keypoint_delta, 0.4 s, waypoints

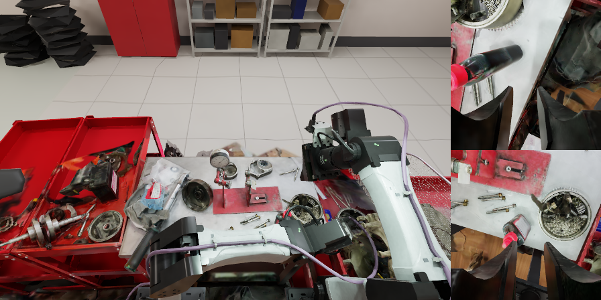R 243 548 376, -25 83 51, 96 13 25, 28. L 222 689 237, 41 80 44, 36 30 -88, 25. Camera 829, 0 76 65, 100 0 0

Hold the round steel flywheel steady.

R500500500495499499504501501 L553501533527482503517484509
